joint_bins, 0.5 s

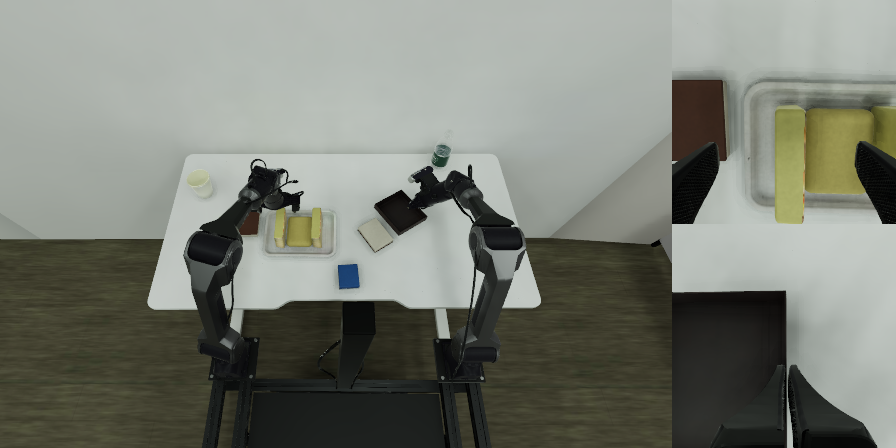R joints 1 121 -85 27 44 -50, 474 -224 75, 31 33 -89, 56 -82 -11, 3. L joints -16 110 -85 6 55 -21, 421 216 111, 23 1 -97, 4 -100 0, 99. Camera -161 32 1033, 50 0 -87, 1 -100 1

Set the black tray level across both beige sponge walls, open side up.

161 126 116 99 131 199 4 135 108 147 118 123 115 255
